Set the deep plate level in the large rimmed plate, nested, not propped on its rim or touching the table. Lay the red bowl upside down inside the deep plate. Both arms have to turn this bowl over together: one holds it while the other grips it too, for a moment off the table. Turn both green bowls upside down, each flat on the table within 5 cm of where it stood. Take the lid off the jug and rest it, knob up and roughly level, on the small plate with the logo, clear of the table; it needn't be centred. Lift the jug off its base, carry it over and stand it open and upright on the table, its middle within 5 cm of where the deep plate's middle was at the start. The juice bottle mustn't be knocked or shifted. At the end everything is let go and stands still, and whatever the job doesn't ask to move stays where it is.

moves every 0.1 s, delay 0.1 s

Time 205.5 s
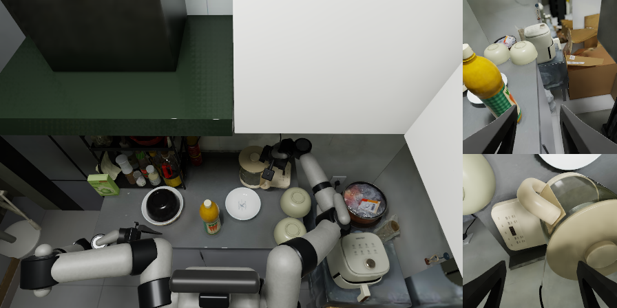C555 R536762417499598521408491539065e568708329 L429753331596529499493519402039e383675289

R469490519508499492500
R472491512505498495500
R480492510504499496500e489493508
R485493511504500495500e490492507
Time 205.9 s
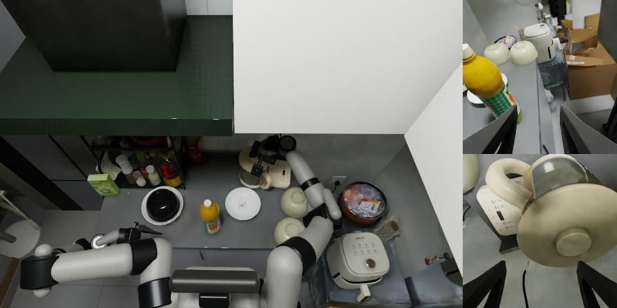C555 R526759423507596528407496537065e563708332 L429753331596529499493519402039e383675289

R486492512505500496500
R485493509504500498500
R488496506503500498500
R490497505502500498500
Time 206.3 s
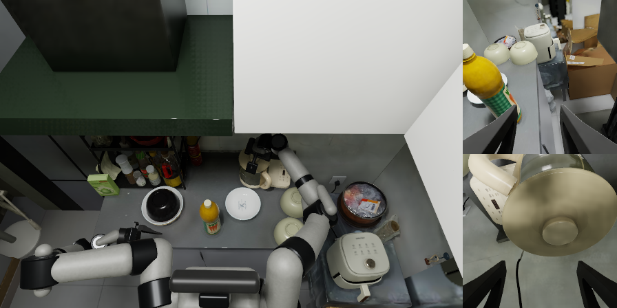C555 R522757427511594533407498538065e560706334 L429753331596529499493519402039e383675289

R491496505502499498500
R492496505502500497500e493491504
R493497504e493491504
R492495505502499499500
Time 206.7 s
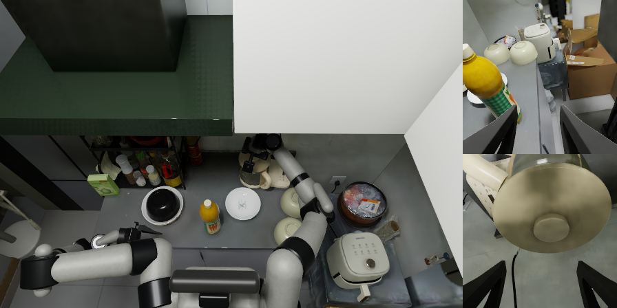C555 R520757428515593534407501538065e558705335 L429753331596529499493519402039e383675289

R494495504
R497498502
R498498502
R499498502
